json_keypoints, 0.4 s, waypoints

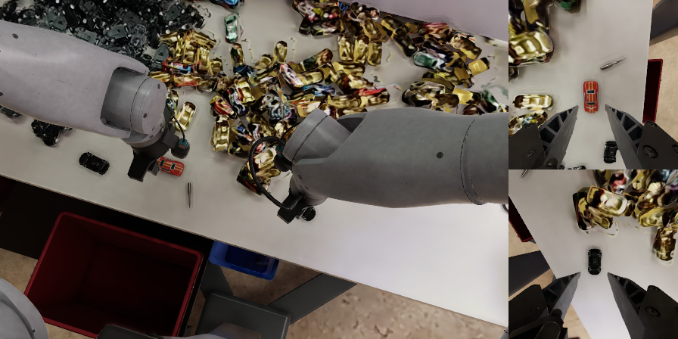R 318 -50 76, 0 0 -100, 92 -40 0, 41. L 324 239 54, 0 0 -100, -100 5 0, 41. Camera 117 -14 842, 29 8 -95, 28 -96 0
{"right": {"points": [317.9, -50.2, 195.9, 290.3, -37.4, 75.9, 346.4, -62.1, 76.0]}, "left": {"points": [323.2, 239.5, 173.7, 293.0, 240.9, 53.6, 354.3, 238.0, 53.8]}}

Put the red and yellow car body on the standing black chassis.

{"right": {"points": [317.8, -50.0, 195.8, 290.0, -37.2, 75.7, 346.7, -62.1, 75.8]}, "left": {"points": [324.1, 239.6, 135.0, 294.1, 240.9, 14.8, 355.7, 238.2, 15.2]}}
